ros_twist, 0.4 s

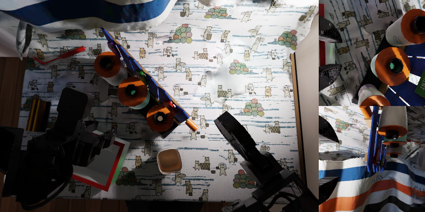R 199 -117 228, 81 58 -11, 4 15 99, 63. L 170 188 152, 29 -12 -95, -33 -94 2, 41. Camera 157 24 691, 15 2 -99, 2 -100 -1

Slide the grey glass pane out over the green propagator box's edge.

right_twist: {linear: {x: 0.000, y: 0.000, z: 0.000}, angular: {x: 0.00, y: 0.00, z: 0.00}}
right_gripper: {position: 0.063}
left_twist: {linear: {x: -0.008, y: 0.005, z: -0.051}, angular: {x: 0.03, y: 0.06, z: 0.00}}
left_gripper: {position: 0.040}
